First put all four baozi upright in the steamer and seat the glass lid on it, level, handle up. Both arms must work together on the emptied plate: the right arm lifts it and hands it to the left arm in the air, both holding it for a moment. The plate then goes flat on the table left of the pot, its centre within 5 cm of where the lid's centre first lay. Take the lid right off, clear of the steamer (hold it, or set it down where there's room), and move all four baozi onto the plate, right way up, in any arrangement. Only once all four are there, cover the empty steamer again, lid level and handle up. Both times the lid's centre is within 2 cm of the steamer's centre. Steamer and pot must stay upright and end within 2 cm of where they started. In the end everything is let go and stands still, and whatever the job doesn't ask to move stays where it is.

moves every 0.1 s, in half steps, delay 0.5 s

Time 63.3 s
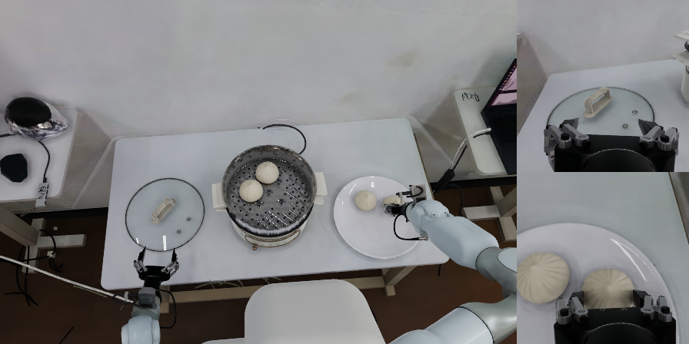C562 R613845396497586550600500506068e631719294 L413821356498540592599513496090e432777199

R504444506
R504470504
R504486504
R502496500
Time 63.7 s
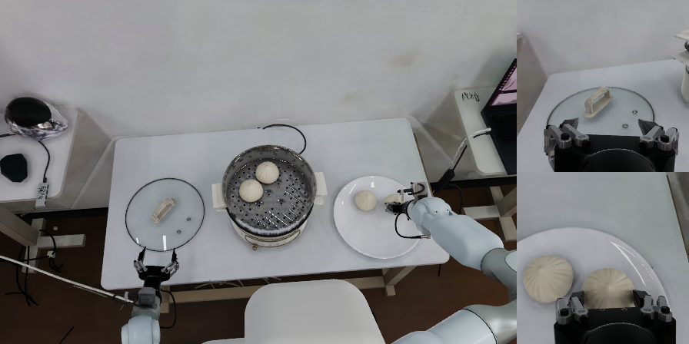C562 R612839395497587549600500506068e633717292 L413821356498540592599513496090e432777199

hold
R484482501
R468466503
R450452506
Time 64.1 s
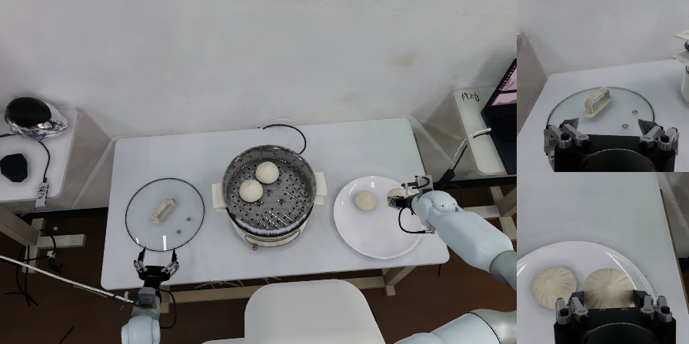C562 R612830396497587550600500506068e635714288 L413821356498540592599513496090e432777199

R446448506
R444448505
R444448505
R446448504
R444448505
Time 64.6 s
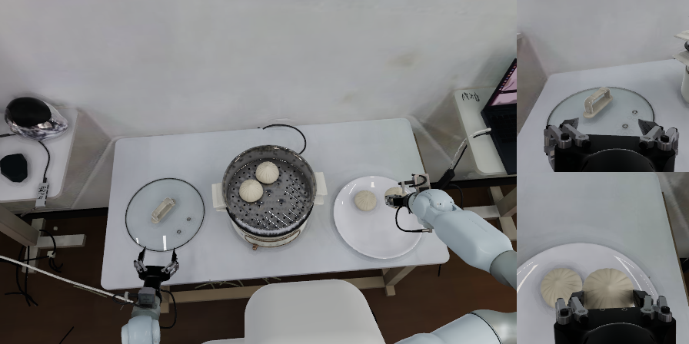C562 R609827396498587550600500506068e635713288 L413821356498540592599513496090e432777199

R444448505
R442448505
R442448505
R440448505
